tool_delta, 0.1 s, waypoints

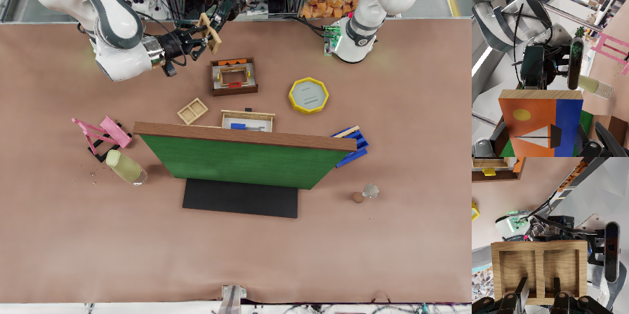R -108 729 696, 79 21 58, -50 -33 80, 31. L -101 748 708, -50 -5 -86, -36 92 16, 75. Camera 1042, -1 94 34, 100 2 0

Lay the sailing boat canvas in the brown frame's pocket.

R499500500500499501469 L500500500501500499460
